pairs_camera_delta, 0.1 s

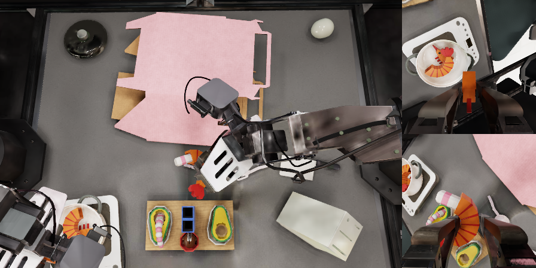R 4 50 528, -53 21 82, 62 -56 55, 24. L -260 195 486, -17 54 83, -26 78 -56, 19. Camera 698, -1 -24 -97

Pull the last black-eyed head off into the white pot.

R: rotation rx=+0.0 ry=+0.0 rz=-0.1 grip=-24 | L: position x=-7 y=+12 z=+32 rotation rx=+1.7 ry=-0.1 rz=+3.9 grip=-19
